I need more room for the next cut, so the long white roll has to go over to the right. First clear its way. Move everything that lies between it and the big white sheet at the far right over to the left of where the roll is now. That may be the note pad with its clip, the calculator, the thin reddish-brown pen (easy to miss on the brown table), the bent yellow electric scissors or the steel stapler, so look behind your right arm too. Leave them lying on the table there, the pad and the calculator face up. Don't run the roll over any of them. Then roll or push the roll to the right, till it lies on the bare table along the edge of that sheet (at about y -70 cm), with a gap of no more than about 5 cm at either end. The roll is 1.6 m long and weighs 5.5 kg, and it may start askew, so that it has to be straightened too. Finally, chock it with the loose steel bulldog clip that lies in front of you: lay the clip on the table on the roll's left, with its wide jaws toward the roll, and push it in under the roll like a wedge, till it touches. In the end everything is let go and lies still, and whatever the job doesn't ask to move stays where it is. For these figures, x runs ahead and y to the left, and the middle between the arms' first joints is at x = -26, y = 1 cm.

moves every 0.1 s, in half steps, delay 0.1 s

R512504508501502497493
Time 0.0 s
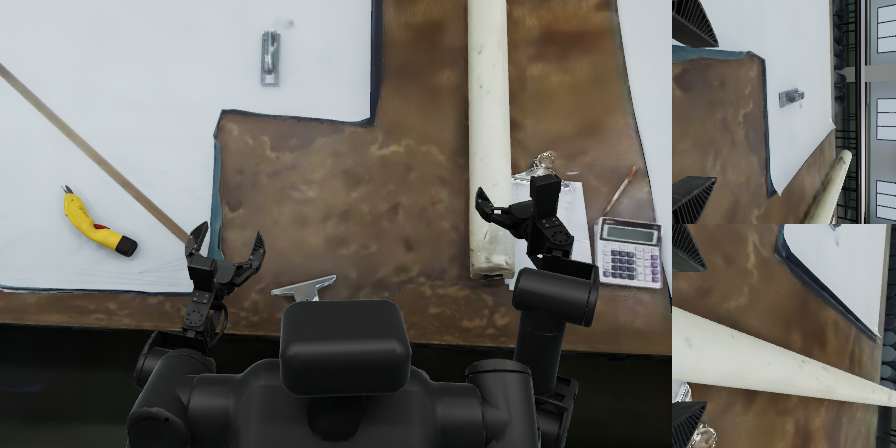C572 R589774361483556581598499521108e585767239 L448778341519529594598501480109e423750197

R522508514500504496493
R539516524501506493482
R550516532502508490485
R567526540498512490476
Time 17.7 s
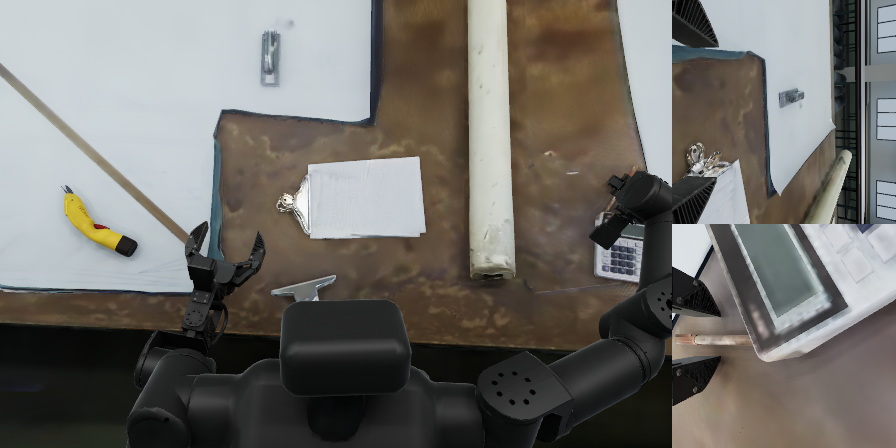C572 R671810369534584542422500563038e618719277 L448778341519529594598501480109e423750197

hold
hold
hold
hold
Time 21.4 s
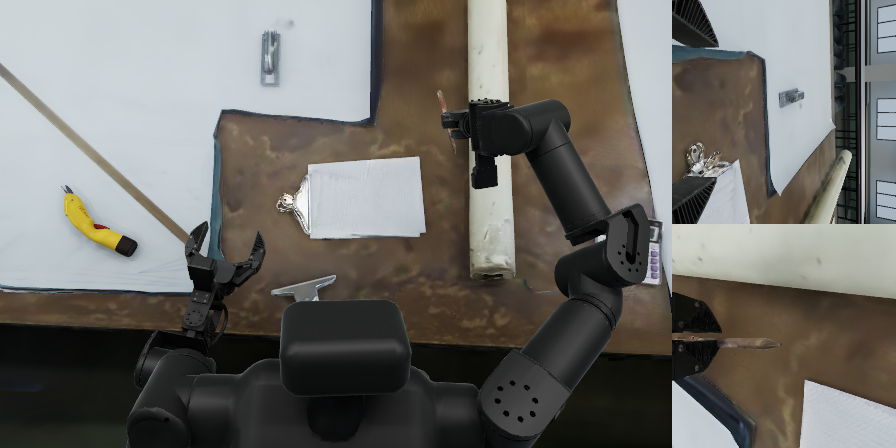C572 R560784402490583555402500481008e601717298 L448778341519529594598501480109e423750197

R472590506
R496594500496502500493
R495588498
R496564500
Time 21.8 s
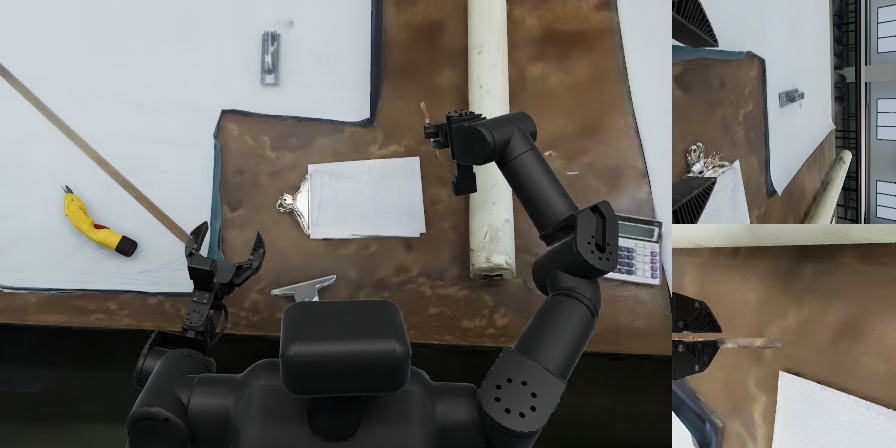C572 R557802403490584553402501480008e595722300 L448778341519529594598501480109e423750197

R497546499498502501493
R498528501
R495522502
R496512502501500502525
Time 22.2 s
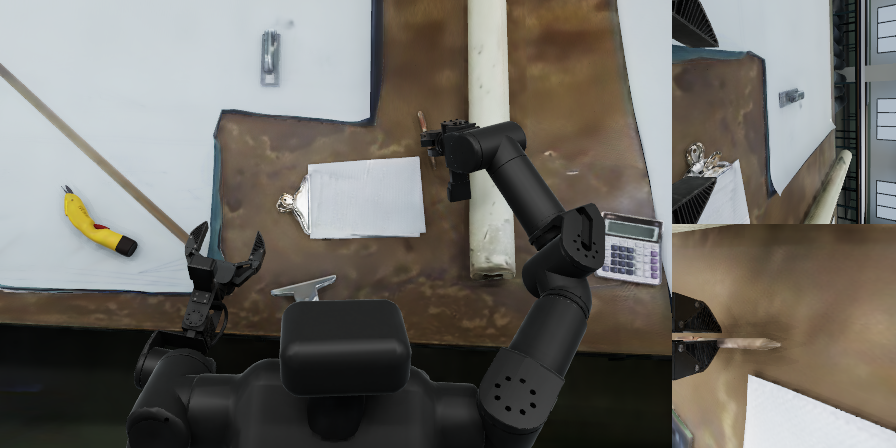C572 R557809403491585552402501481008e592725300 L448778341519529594598501480109e423750197

R496504502501500502525
R497496503501500502521
R499496503500500500508
R497496503
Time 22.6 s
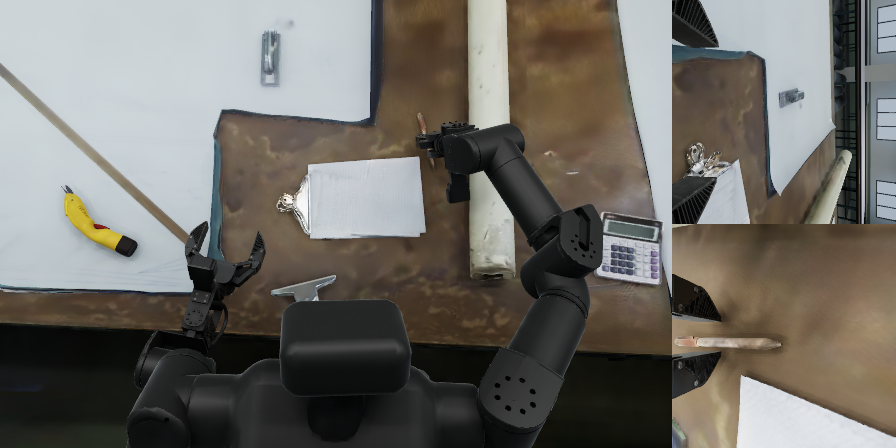C572 R557810402490585552402500481031e592726300 L448778341519529594598501480109e423750197

R495494504
R499496503
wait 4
R501484497
R503468492
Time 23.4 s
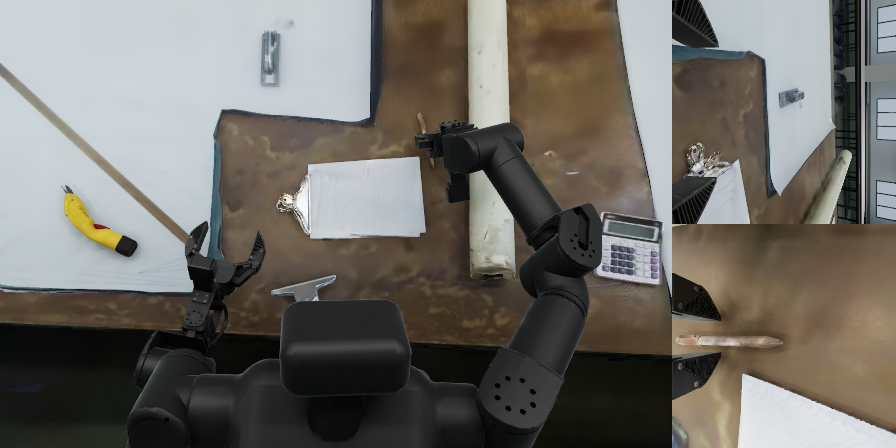C572 R556809402490585552402500481031e593725300 L448778341519529594598501480109e423750197

R504442485
R504426480
R507404477
R512390473
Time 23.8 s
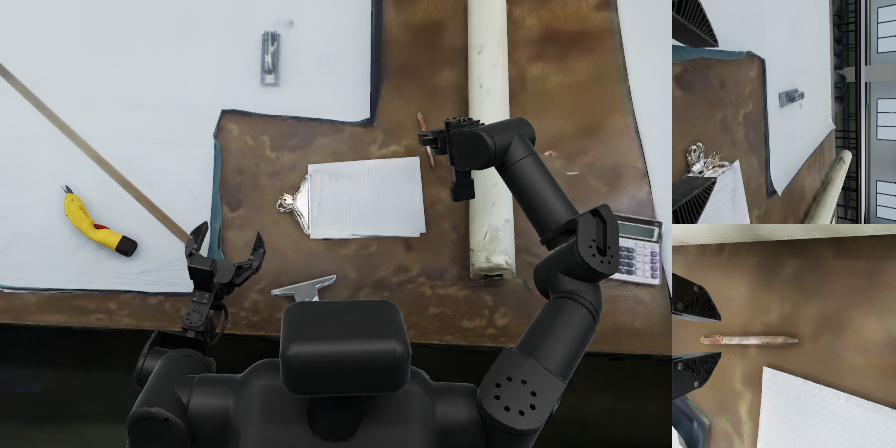C572 R557796398490585551402500481031e599721297 L448778341519529594598501480109e423750197

R544392467499498507512
R574404464495496513512
R616434465491498515526
R627456464490498518520
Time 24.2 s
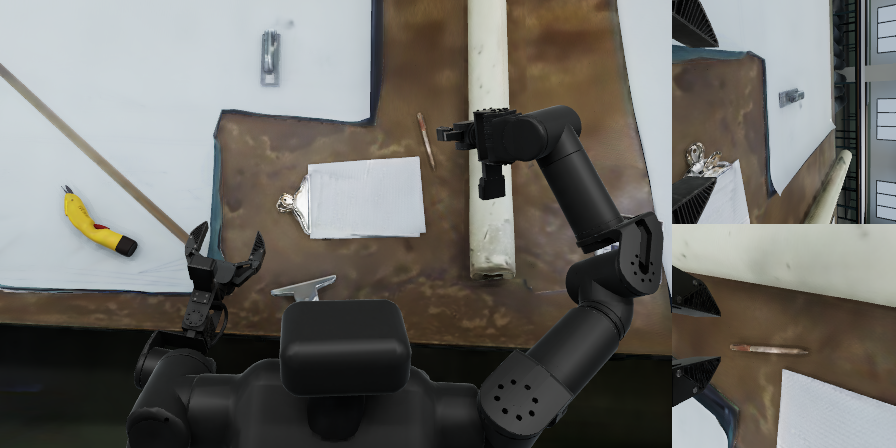C572 R568777390481586548403491478045e609713291 L448778341519529594598501480109e423750197

R641476462491502513525
R643486461492504510516
R638500461493508503515
R640512460493512499509
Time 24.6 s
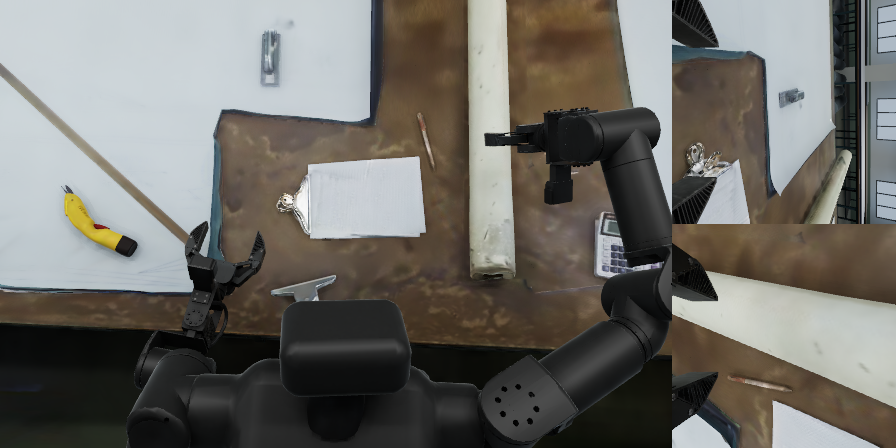C572 R596774383475587543404482480070e617706283 L448778341519529594598501480109e423750197

R635524458496516495505
R636530460498518490500
R634536456498518490500
R632538457498518490500
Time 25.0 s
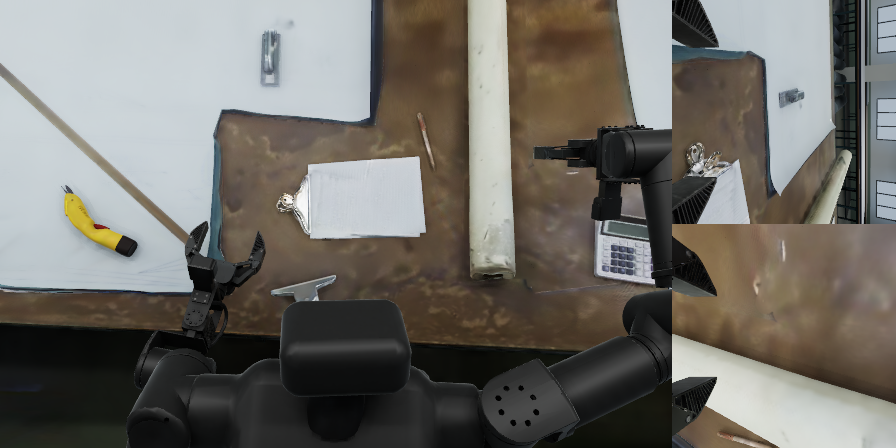C572 R622778376484588545401487491075e622705275 L448778341519529594598501480109e423750197

R636538455497518488500
R633538454498518490500
R631538455498518490500
R634540452495518489500
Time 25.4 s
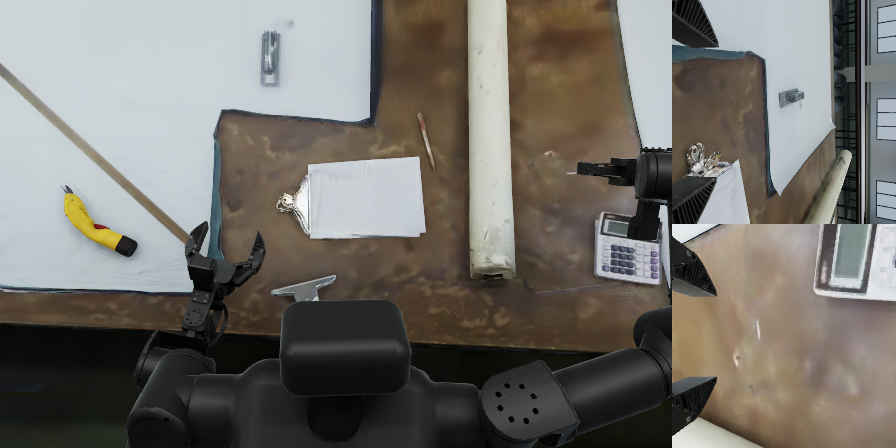C572 R649785368496589546400495503075e624705271 L448778341519529594598501480109e423750197

R620536458496516491500
R609534463498516492500
R574544475498512496500
R549556478497510499500
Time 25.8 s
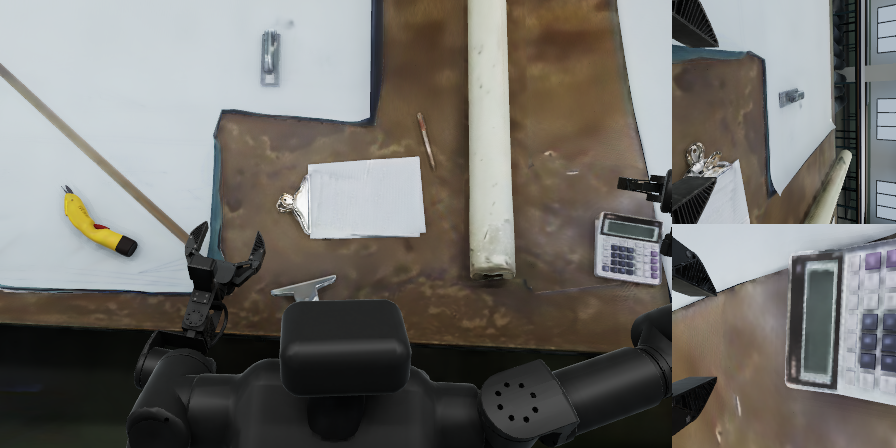C572 R671791361506589545401500514075e624707272 L448778341519529594598501480109e423750197

R517552490498506501500
R505540491498506501500
R500522496
R499510498
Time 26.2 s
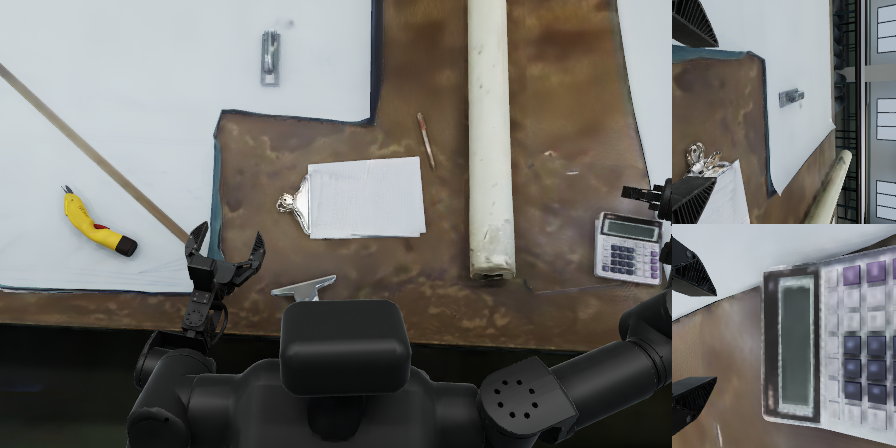C572 R674798360508589544402500517075e622710275 L448778341519529594598501480109e423750197

R499504498
R497504499
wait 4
R498508501
R500516500
